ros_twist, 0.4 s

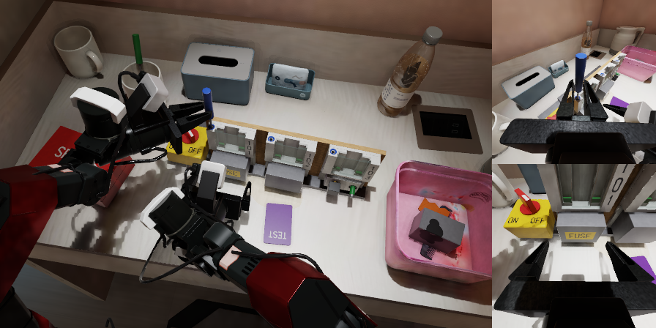R 368 108 45, 90 -2 -43, -2 -100 -1, 98. L 425 145 190, 67 -73 -14, -74 -68 -2, 13. Camera 46 -7 692, 49 10 -86, 21 -98 0

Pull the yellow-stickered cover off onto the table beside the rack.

right_twist: {linear: {x: 0.051, y: 0.003, z: 0.001}, angular: {x: 0.00, y: 0.00, z: -0.01}}
right_gripper: {position: 0.099}
left_twist: {linear: {x: -0.004, y: 0.003, z: -0.068}, angular: {x: 0.03, y: 0.17, z: 0.00}}
left_gripper: {position: 0.000}
